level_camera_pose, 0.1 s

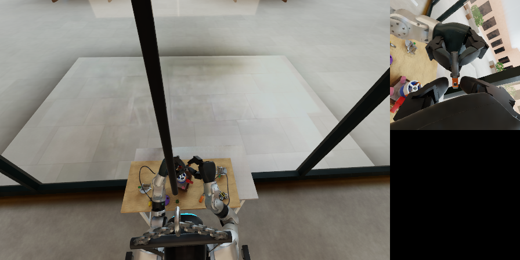R -14 709 406, -87 29 39, -1 -81 58, 18, tips -26 66 124, -25 91 122, -58 39 54. L -34 696 385, 97 -13 -22, 1 -82 57, 8, tips 12 74 122, 10 85 121, 46 35 50. Camera 1056, 1 75 66, 100 -1 0
R497677352413529539499419558018t500500500i500500500m500500500 L491674346597487478501418557008t500500500i500500500m500500500

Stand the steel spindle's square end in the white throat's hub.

R497677351413528539500419558025t500499500 L491674346597487478501418557000
